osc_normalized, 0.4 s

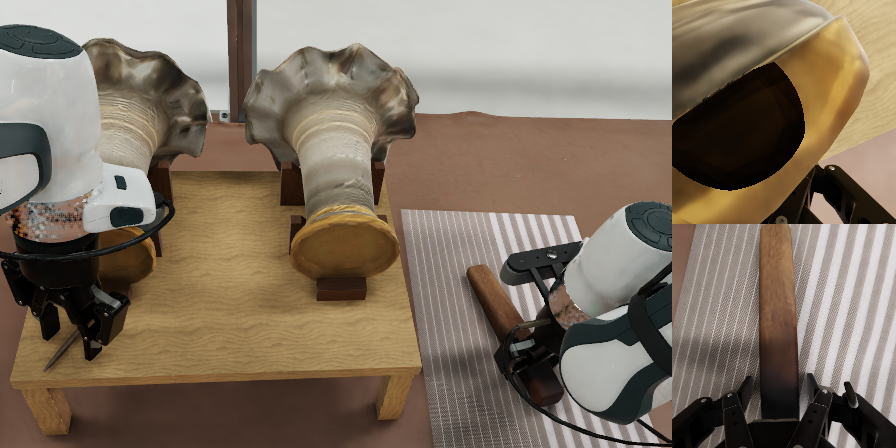R 447 -399 15, 14 3 -99, 23 -97 0, 67. L 409 178 152, -14 8 -99, -48 -88 0, 54. Camera -13 -26 812, 67 -11 -74, -7 -99 9

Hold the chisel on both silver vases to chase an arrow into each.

[0.003, -0.001, 0.011, 0.000, 0.000, 0.000, -0.40, 0.001, 0.006, 0.001, 0.004, -0.003, -0.001, -0.10]
